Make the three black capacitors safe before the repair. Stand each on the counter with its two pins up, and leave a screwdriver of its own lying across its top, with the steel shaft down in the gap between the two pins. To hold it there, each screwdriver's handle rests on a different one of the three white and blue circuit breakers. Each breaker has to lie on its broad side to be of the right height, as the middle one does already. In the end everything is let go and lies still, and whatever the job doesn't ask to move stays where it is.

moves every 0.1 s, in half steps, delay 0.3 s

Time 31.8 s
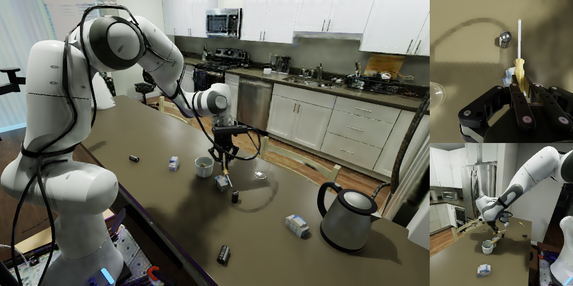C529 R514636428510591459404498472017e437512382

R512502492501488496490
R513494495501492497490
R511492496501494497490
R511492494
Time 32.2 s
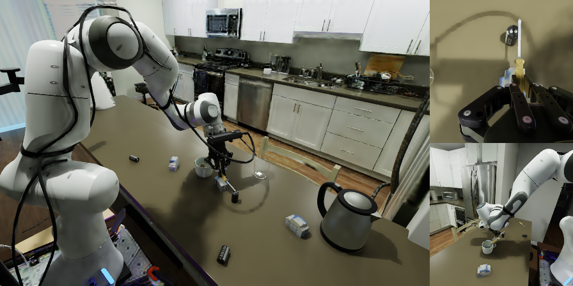C529 R512642427520589459411499454017e435512383

R509492495
R506494494
R504496494
R501498496
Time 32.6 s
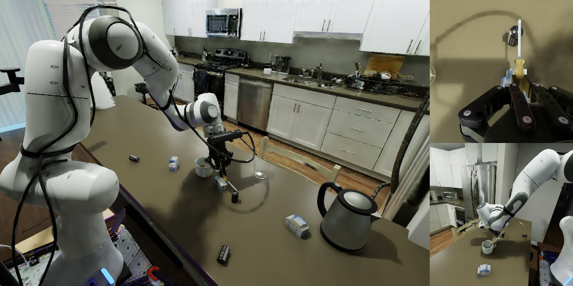C529 R513642427521589459412499452017e435512383

hold
hold
hold
hold
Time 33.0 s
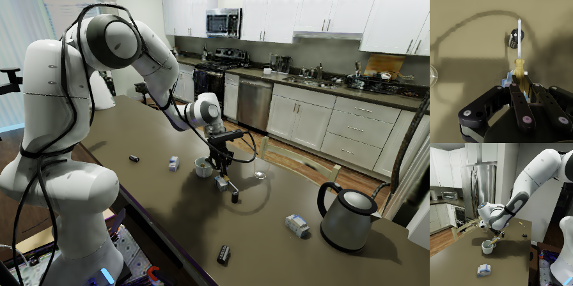C529 R514641426522589460413500452017e435512382

hold
R501504502
R501510502
R502514499502500499490
R502518499
R502522499503500501490
R504522499
R506522498
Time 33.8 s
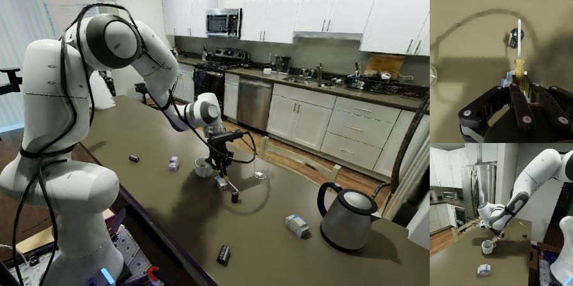C529 R514642426522589461413500451017e435512381

R508524497503502501490
R508522499
R508518499
R506516500
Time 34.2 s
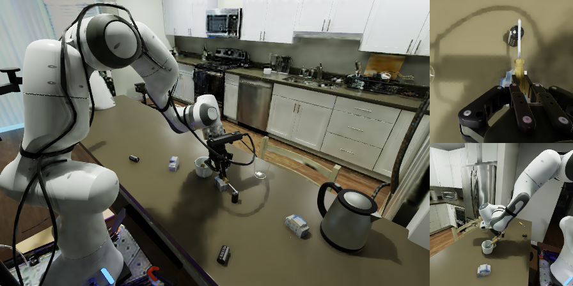C529 R513644426522590462413501451017e435512381

R505514502
R505514502
R505512502
R505512502
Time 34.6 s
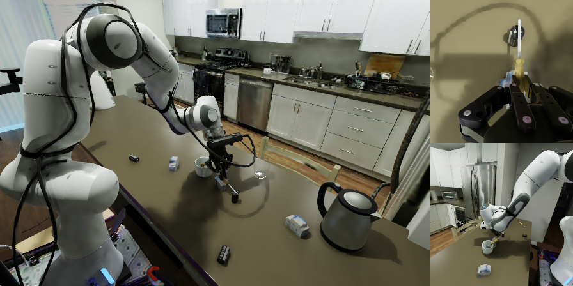C529 R513645425522590463413501451017e436512382

R503508503
R504504505
R502502506
R501502504
hold
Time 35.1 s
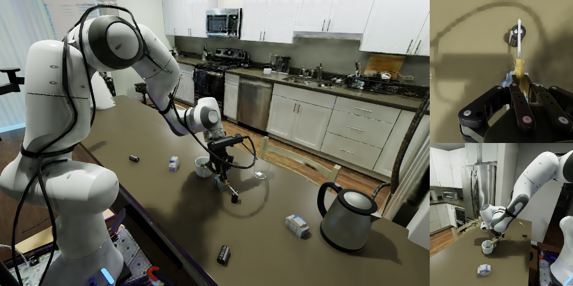C529 R514646425522590463413501451016e436512382

hold
hold
hold
hold
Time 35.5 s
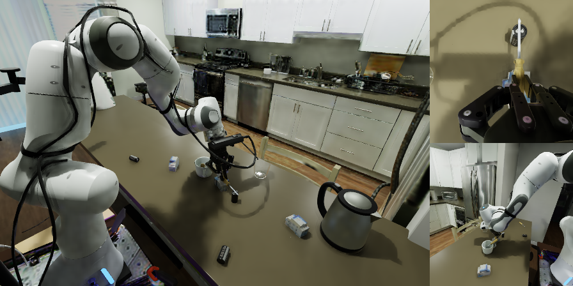C529 R514646426522590463413501451017e436513383

R497502499498500501540
R497500499498500501540
R497500499498500501540
R500496500498500501540
R499476504500500500540
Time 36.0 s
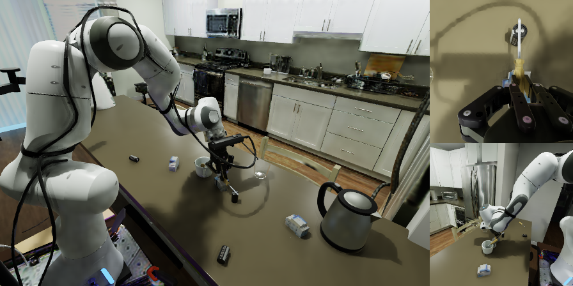C529 R514647426521590462413500451027e436513383

R496458508500500500540
R488422515503506501532
R476392521505510502522
R448372533518534509513
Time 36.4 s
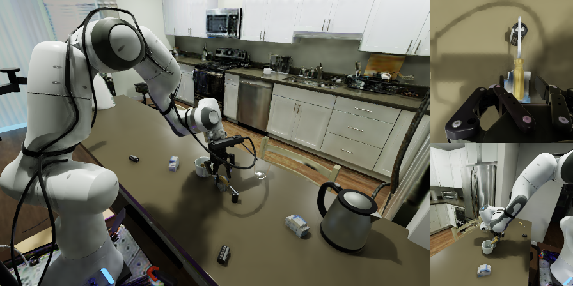C529 R515646426521590462413500451066e436513383

R422366544531558510500
R406384546539578509500
R401404544543588508500
R399432540546592503500
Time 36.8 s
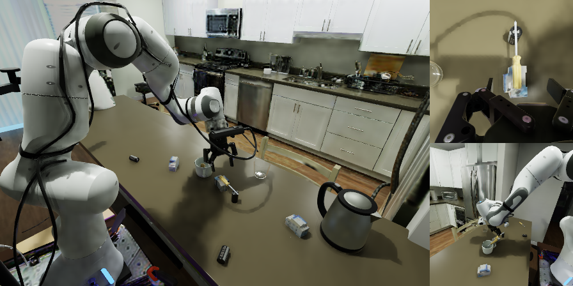C529 R511633431513593465407499462088e435510378

R398452536544594499500
R395470533544594493500
R393480534547594488500
R391488534546594481500
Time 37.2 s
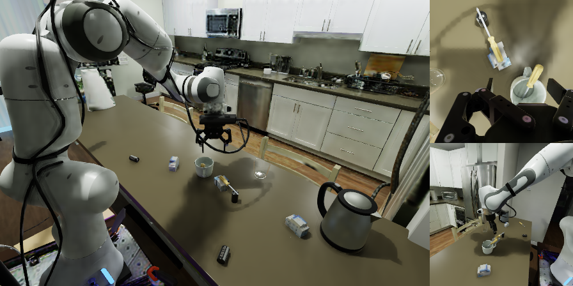C529 R501621439500598481400500499088e432505369

R389492533546594480500
R395498527543590476500
R400502523537586474500
R410508517533576473500
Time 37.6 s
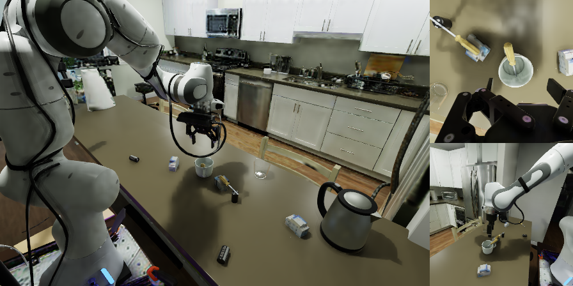C529 R488618449505600504413502550088e428501357

R435508508525554481500
R441510508523552481500
R450516509521552480500
R460514506517544483500
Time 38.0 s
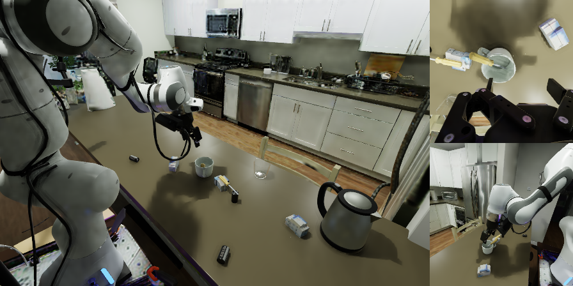C529 R477619454520597513435503576088e425499351

R452522513517546481500
R448540516515550478500
R458540513510542480500
R450554522508550476500
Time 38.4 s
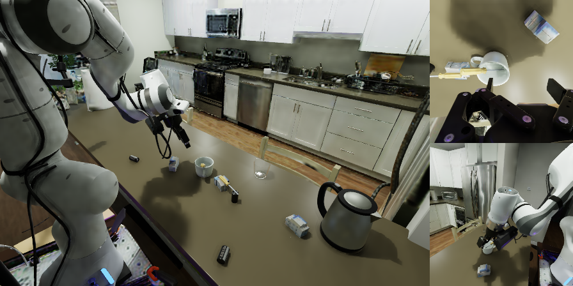C529 R470621457532593515455502589088e423499352

R449566531506560470500
R441582542506570464500
R448586540505562466500
R466582535505550471500
